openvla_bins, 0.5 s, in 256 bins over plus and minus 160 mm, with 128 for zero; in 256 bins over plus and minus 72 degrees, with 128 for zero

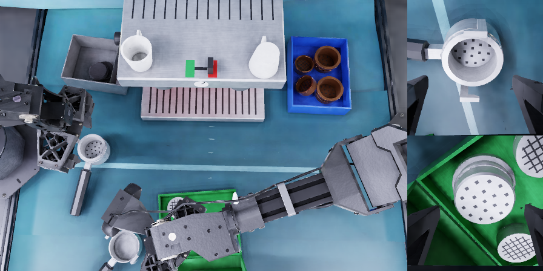R -48 203 715, 2 26 97, 51 -83 21, 67. L -246 13 725, 1 27 96, 21 -94 26, 66. Camera 801, -1 -27 -96

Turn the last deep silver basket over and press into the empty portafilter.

128 131 138 128 128 128 255 128 128 128 128 128 128 255
